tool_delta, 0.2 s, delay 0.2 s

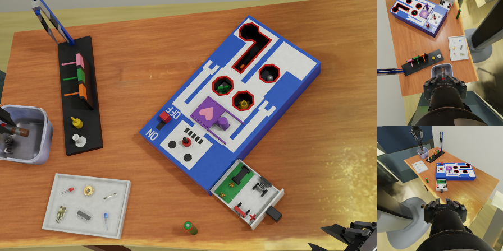R 33 737 124, -43 81 40, 68 1 73, 25. L -463 768 334, 17 98 -5, -25 0 -97, 13. Camera 850, -18 91 37, 98 19 0

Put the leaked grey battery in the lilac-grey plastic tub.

R500500500500500500501 L495500527499500500487
